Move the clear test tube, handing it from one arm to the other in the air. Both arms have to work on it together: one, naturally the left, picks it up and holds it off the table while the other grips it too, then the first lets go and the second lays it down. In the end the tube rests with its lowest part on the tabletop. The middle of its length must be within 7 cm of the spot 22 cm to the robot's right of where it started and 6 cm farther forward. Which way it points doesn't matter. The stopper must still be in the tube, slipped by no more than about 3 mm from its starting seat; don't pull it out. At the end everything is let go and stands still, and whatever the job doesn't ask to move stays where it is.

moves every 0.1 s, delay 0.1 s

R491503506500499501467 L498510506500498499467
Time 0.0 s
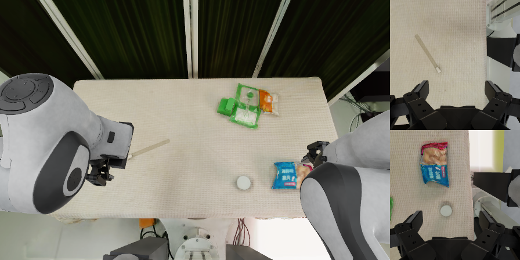C568 R574644274502600497492498400085e562555159 L447639285499600500490500401085e437556167

R483506513500498502467 L497519512500496498467
R474509520500498504470 L496530518500493497470
R473510522500498505479 L496531520500492497480
R478507518500498504488 L497525517501493498490
R477507518500497504500 L497525516501492497500
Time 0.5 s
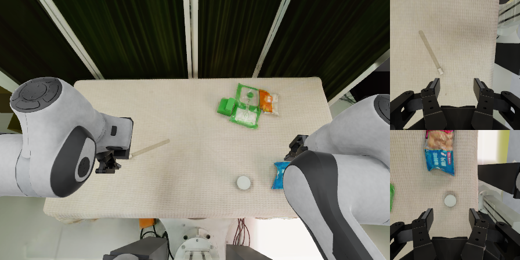C568 R564647280496600498495497400053e564552166 L445650291502600500500500400052e438553177

R475508520500496506500 L498528517501490496500
R472510522500496506500 L496532518500490496500
R473510522500496506500 L497533519500490496500
R473508521501496506500 L498530518501490496500
R473508521501496507500 L498529517501490496500
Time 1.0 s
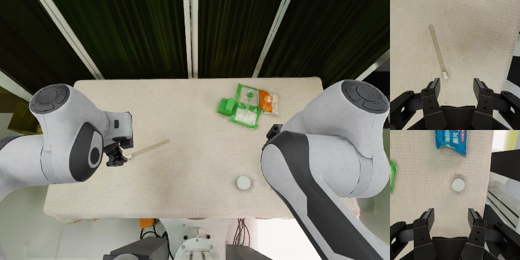C568 R550651290487599497502498400052e565549179 L443665300508600502517501402051e439549193

R473510521500496506500 L498532516501490496500
R473510522500496506500 L499533516501490496500
R473509522500497506500 L499532516501491496500
R474508520500497506500 L500531514500493497500
R477508517500497505500 L501527512500494497500
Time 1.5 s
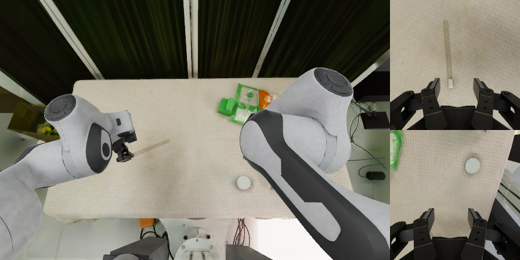C568 R537656300477597496509499400052e564548192 L442681307514599505534500406051e439549211

R480507516500498504500 L502524510500495498500
R485506513501498503500 L501519508501497498500
R492503508 L501511505
R493502506 L501509503
R492502506500499501500 L502508502
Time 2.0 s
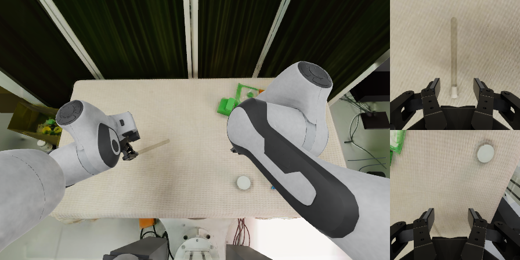C568 R529659306472596496512500401052e563549201 L442691311516598507540500408051e440551223

R491503507 L502510503
R493504507 L501510503
R494503505500500501500 L501508503
R493502505 L501507502
R493502505500499501500 L502508502
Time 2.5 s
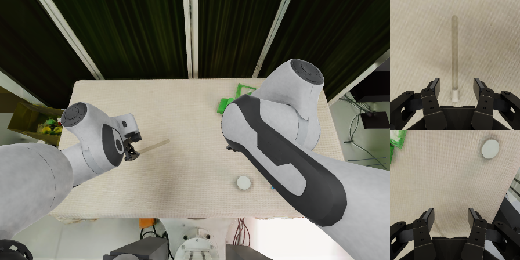C568 R525660308471596496513500401052e562549204 L443695311516598507540499408051e440552227

R495502505 L502506502
R497502503 L501504502
R499501502
hold
hold
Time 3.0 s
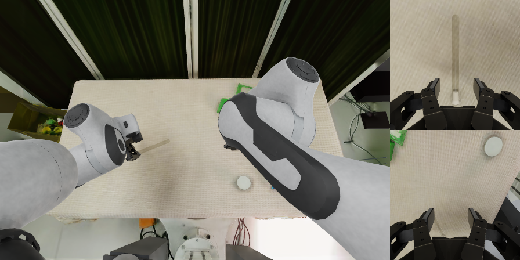C568 R524660309470595496514500401052e561549206 L443697312516598507540500408051e441553230

hold
hold
L501510501
L501519502
L502525503
L503520503
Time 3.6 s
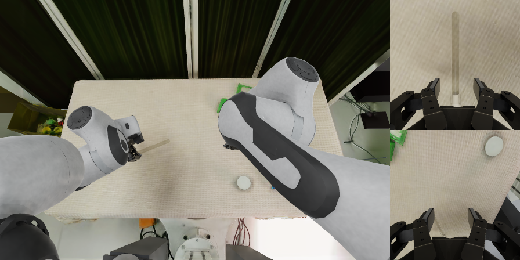C568 R524660309470595496514500401052e561549206 L443702312516598506540499408051e441554234

L503513503
L502510501
L501508501
L501507501
L501506502
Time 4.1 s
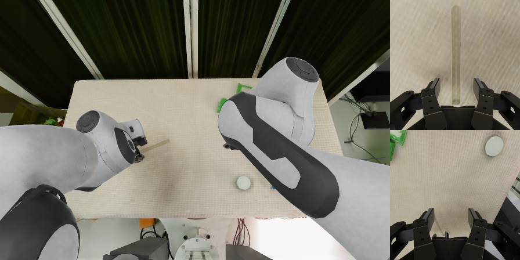C568 R524660309470595496514500401052e561549206 L444708313516598506540499408051e442557241

L501507501
L502508501
L502507501
L501505501
hold
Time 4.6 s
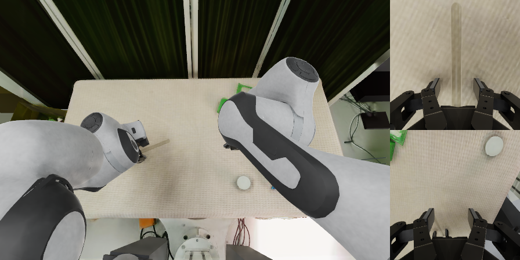C568 R524660309470595496514500401052e561549206 L445712313516598506540499408051e443559244

hold
hold
hold
L500499500500500500460
L500499500500500500460
L500499500500500500460
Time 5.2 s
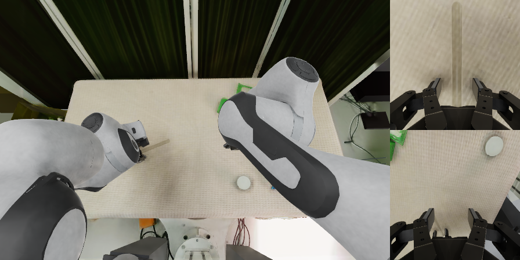C568 R524660309470595496514500401052e561549206 L445712313516598507540500408043e443560245

L500500499500500500462
L500500499500500500472
L500500499500500500482
L500500499500500500483
L500500499500500500483
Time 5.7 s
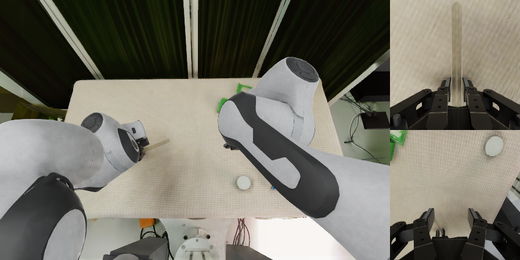C568 R524660309470595496514500401052e561550207 L445712313516598507540500408017e443559244

R493503507 L501487500500500500483
R486505514 L502475501500501500490
R479509520 L508464503499505500490
R478510520 L512465504499508500490
R480508518 L512470505499508501490
R479510517 L517474506500509501490
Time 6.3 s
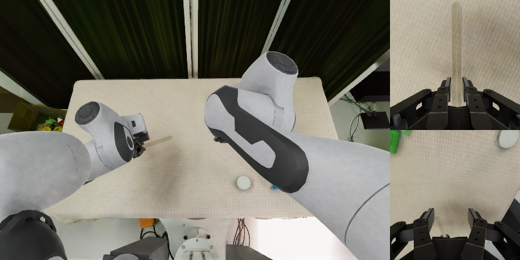C568 R515664317470595496514500401052e558552215 L449699315517598506532500405017e443554234

R477513516 L522476507499510500490
R476516515 L527476509499510500490
R485510510 L516485506499506500490
R488512506 L517488504500503501490
R489514503 L520491503500503500490
